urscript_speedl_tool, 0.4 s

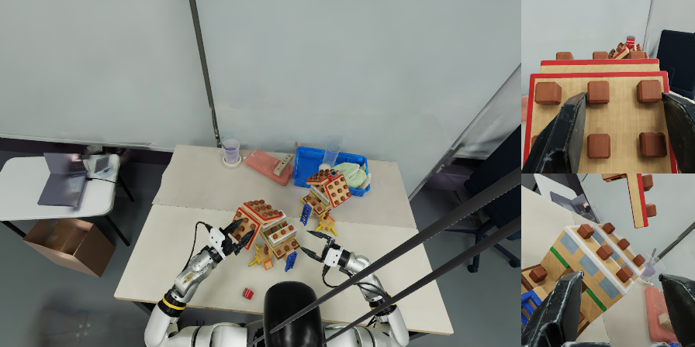R 169 758 382, -85 9 52, 36 -63 69, 50. L -23 701 396, 71 -13 69, 69 -8 -72, 45. Camera 1016, 2 75 66, 100 -3 0

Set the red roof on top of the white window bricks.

speedl(in_tool([0.000, 0.000, 0.000, 0.00, 0.00, 0.00]), a=5) # right
rq_move(99) # right
speedl(in_tool([-0.013, 0.059, 0.102, -0.38, -0.17, 0.12]), a=5) # left
rq_move(255) # left
